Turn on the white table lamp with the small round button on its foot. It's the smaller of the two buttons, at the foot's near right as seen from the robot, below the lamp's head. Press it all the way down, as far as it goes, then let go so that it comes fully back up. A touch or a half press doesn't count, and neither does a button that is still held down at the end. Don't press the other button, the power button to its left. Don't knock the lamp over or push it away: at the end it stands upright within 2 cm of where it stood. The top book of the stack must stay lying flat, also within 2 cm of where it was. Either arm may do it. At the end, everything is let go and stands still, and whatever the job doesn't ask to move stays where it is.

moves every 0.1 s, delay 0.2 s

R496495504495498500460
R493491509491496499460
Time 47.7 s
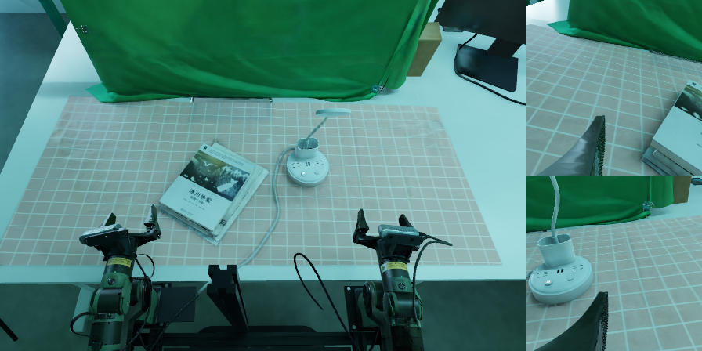C560 R576683330509526596599509488100 L421683328491525596598485513100

R484484526482491498460
R476481542474487497460
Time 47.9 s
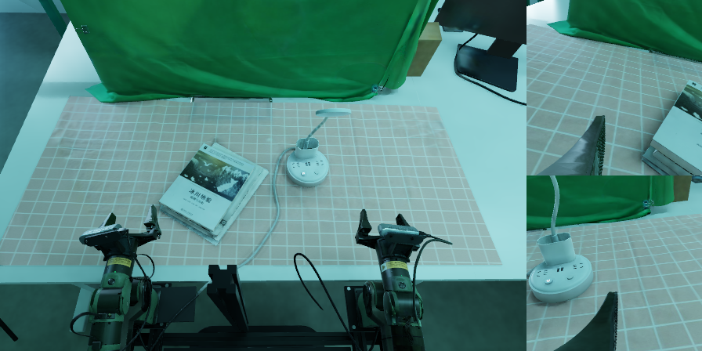C560 R575683331508530595599509489067 L421683328491525596598485513100

R469488555473485495460
R466499561474485495463
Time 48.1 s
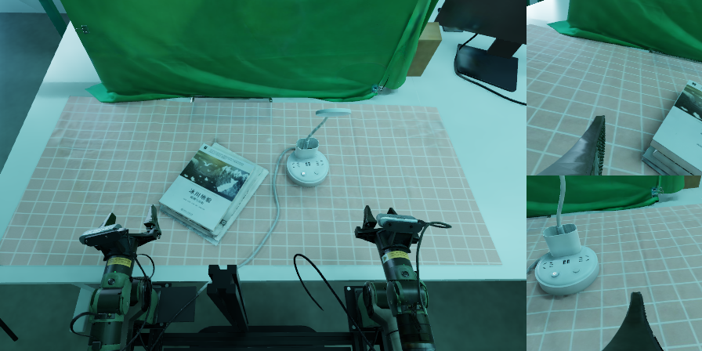C560 R572680336502544590600507495038 L421683328491525596598485513100

R465517561475486494478
R464527559476487493500
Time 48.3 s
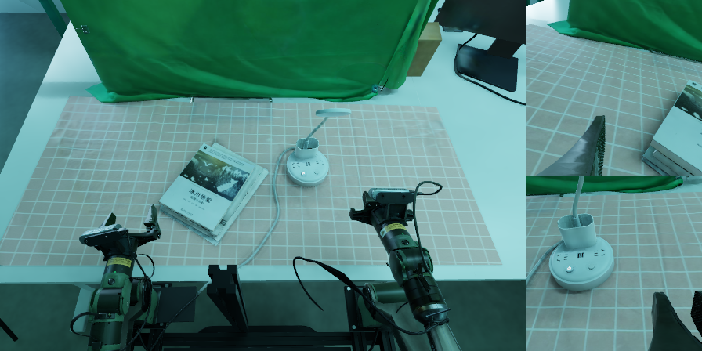C560 R566678346495557582600504504005 L421683328491525596598485513100

R462538554478487494500
R461545550479488494500
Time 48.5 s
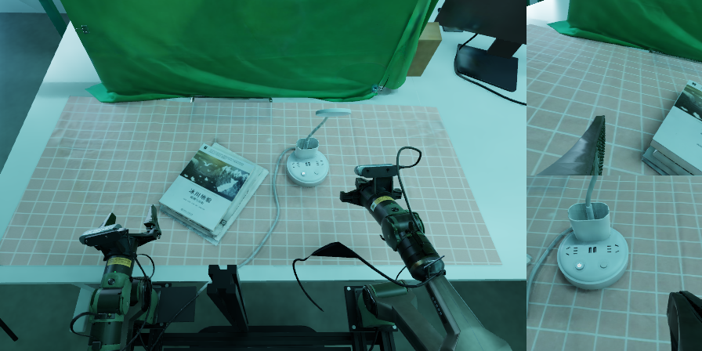C560 R560682356491568573599502510000 L421683328491525596598485513100

R466545540483489494500
R471542531486491495500
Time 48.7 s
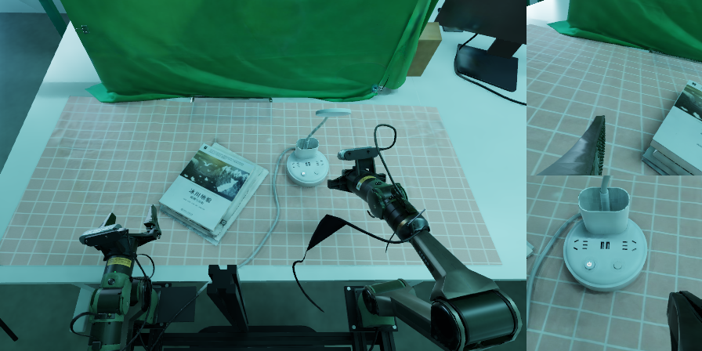C560 R554690364489577563599500517000 L421683328491525596598485513100

R480532520490494496500
R485523513493496497500
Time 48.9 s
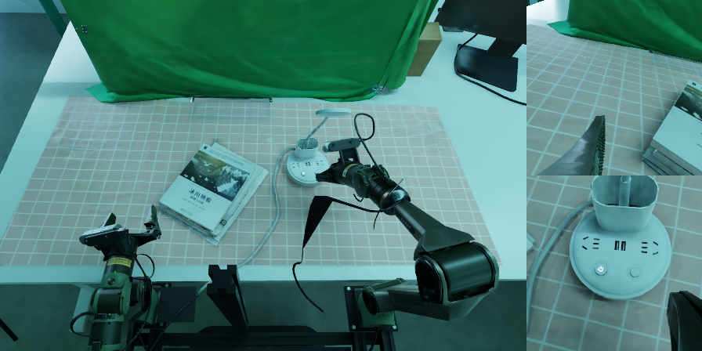C560 R549697370488582555598499522000 L421683328491525596598485513100

R492513507496498499500
R496506503
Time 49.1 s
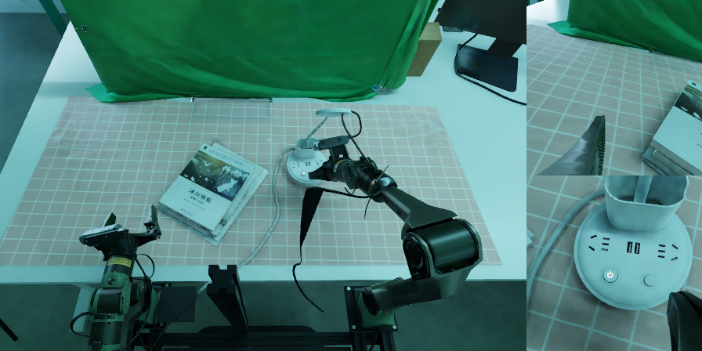C560 R546702372488585551597499525000 L421683328491525596598485513100

R499502502
R499501501
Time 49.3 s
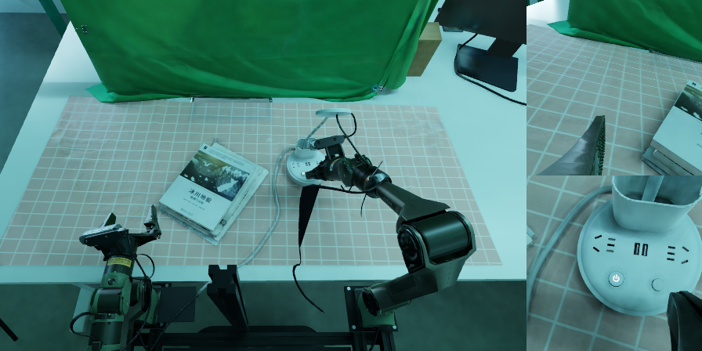C560 R545703373488586550597499525000 L421683328491525596598485513100

R499502501
R499502501
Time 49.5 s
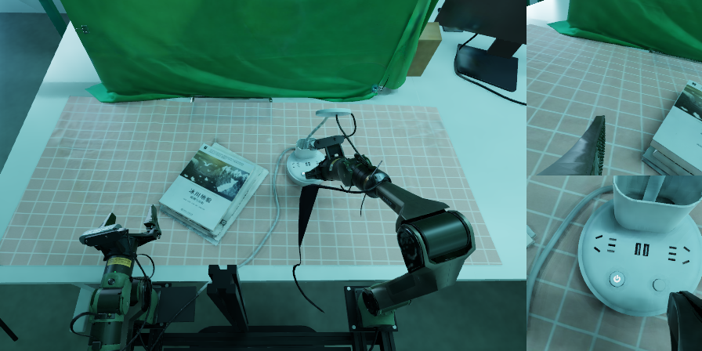C560 R545703373488586550597499525000 L421683328491525596598485513100

hold
hold
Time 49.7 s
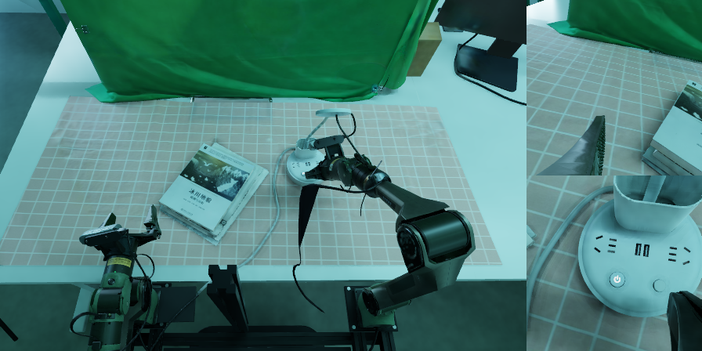C560 R545703373488586550597499525000 L421683328491525596598485513100

hold
hold
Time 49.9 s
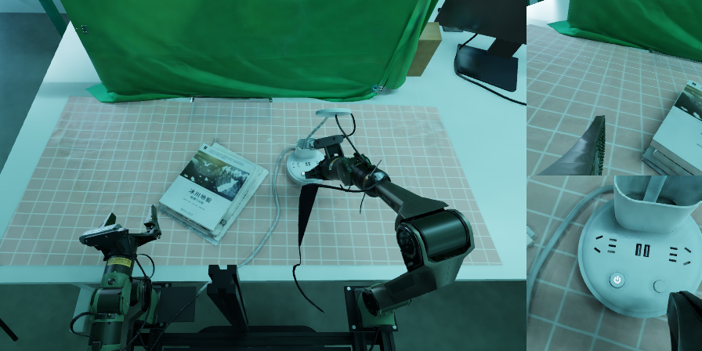C560 R545703373488586550597499526000 L421683328491525596598485513100

hold
R499505504
R498509507
R497515509
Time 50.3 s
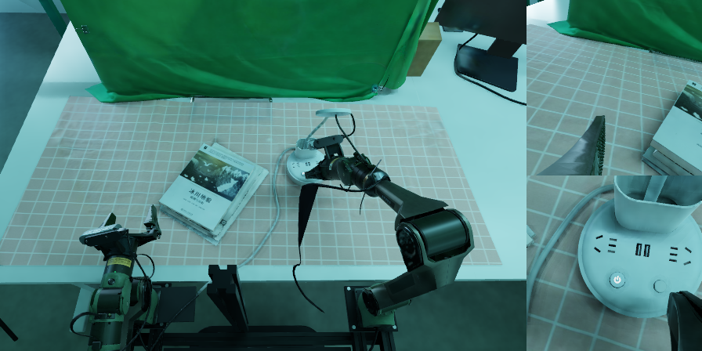C560 R545704373488586549597499526000 L421683328491525596598485513100

R497515511
R497511511
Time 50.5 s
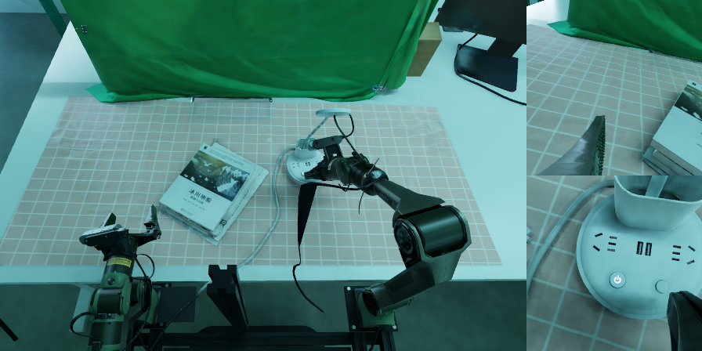C560 R545707374489587548597499526000 L421683328491525596598485513100

R498509509
R498507507
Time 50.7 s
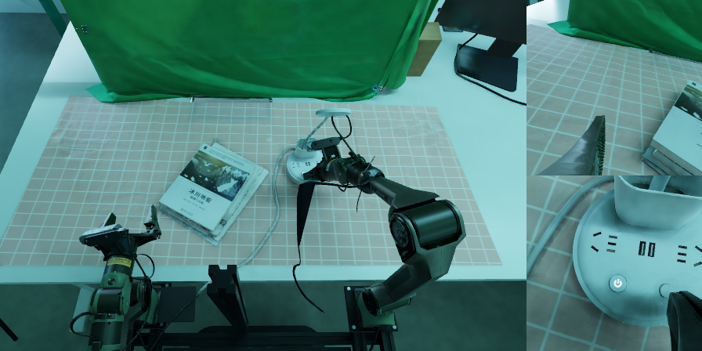C560 R544710375489587547597499526000 L421683328491525596598485513100

R498507505
R499504503
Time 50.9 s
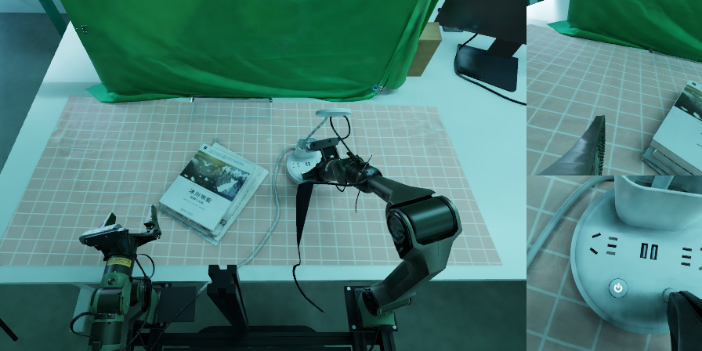C560 R544711376489587548597499526000 L421683328491525596598485513100

R500505502
R500508500
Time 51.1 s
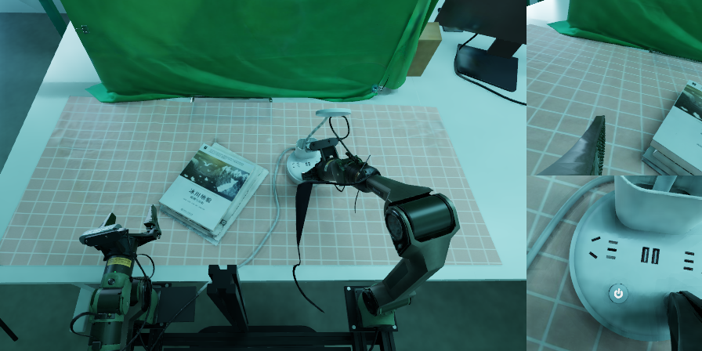C560 R544712376488587549597499526000 L421683328491525596598485513100

R500508499
R500508499
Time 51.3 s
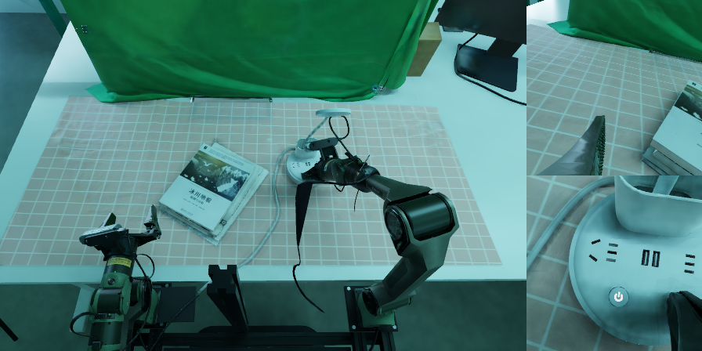C560 R544712377488586549597499526000 L421683328491525596598485513100

R501508499
R501507498
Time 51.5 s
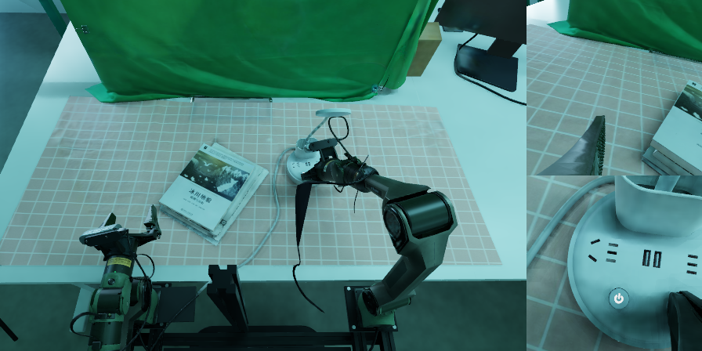C560 R544713377488586549597499526000 L421683328491525596598485513100

R501506497
R501506496
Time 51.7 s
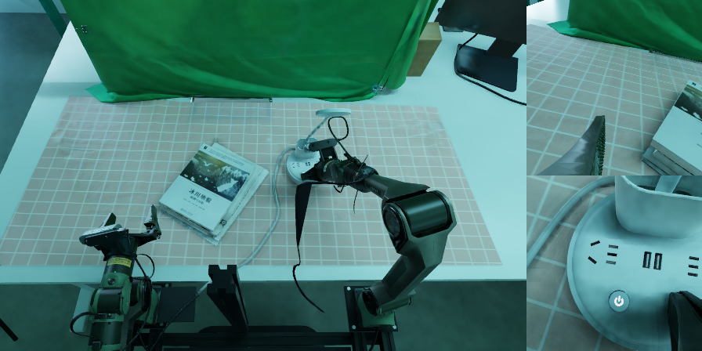C560 R543713378488586550597499526000 L421683328491525596598485513100

R501506496
R501506496
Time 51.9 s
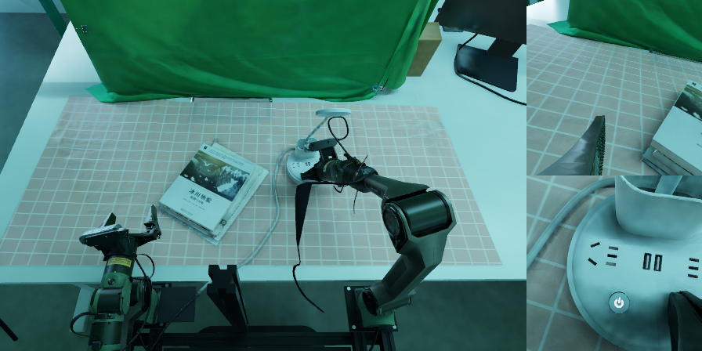C560 R543713378488586550597499526000 L421683328491525596598485513100

R501506496
R501505496
R501505495
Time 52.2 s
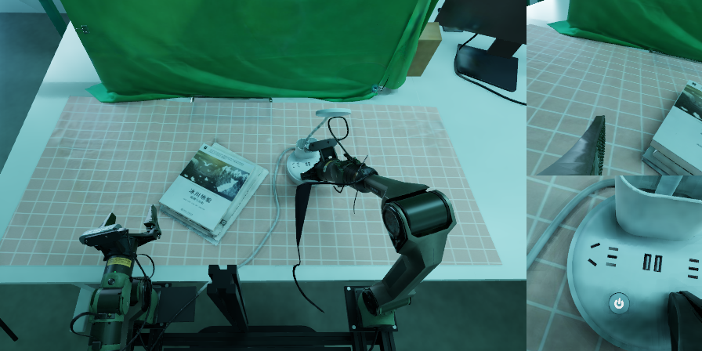C560 R543713378488585551597499526000 L421683328491525596598485513100

R502505495
R502505495
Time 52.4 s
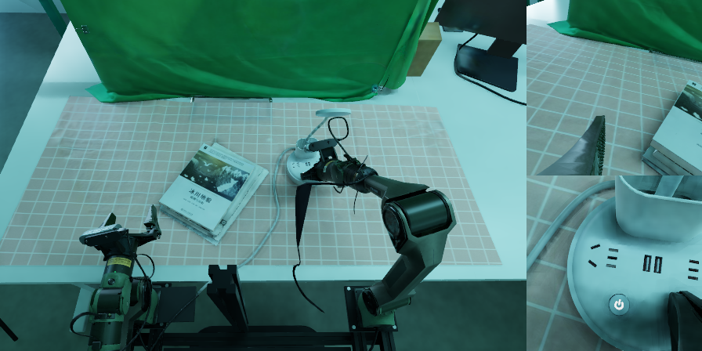C560 R543713378487585551597499526000 L421683328491525596598485513100

R502505495
R501505495
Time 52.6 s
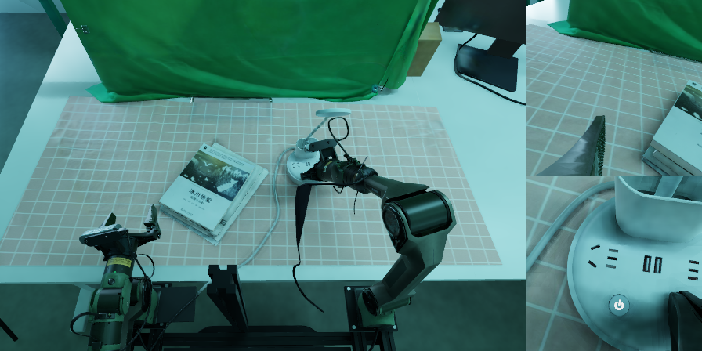C560 R543713378487585552597499526000 L421683328491525596598485513100

R501505495
R502506493497499499500
R503508491
R503508490
R503508490497500499500
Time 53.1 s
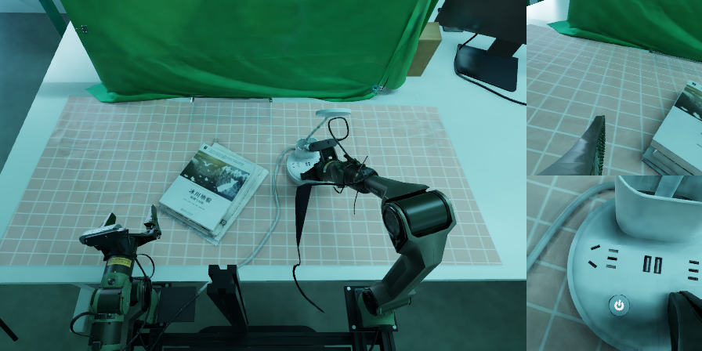C560 R543713378487584552597499526000 L421683328491525596598485513100

R502508491496500499500
R502508491496500499500
